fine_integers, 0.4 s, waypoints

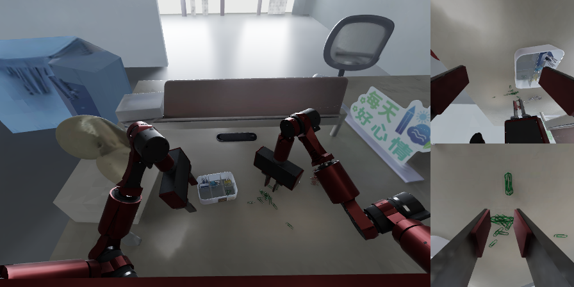R 534 -217 48, -1 0 -100, -71 -70 0, 29. L 448 72 127, 0 -34 -94, 100 1 0, 92. Base. Head 0 45. Camera 92 -5 717, 71 0 -70, -1 -100 -1
53361,-21709,4820,28971,-12095,-91,2893,44792,7160,12721,20270,20388,-3581,9200,0,0,0,-1,7784

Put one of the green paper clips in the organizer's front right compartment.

53313,-21715,5718,28974,-12056,-90,2585,44812,7178,12708,20259,20396,-3575,9096,-4,-6,6,1,7768
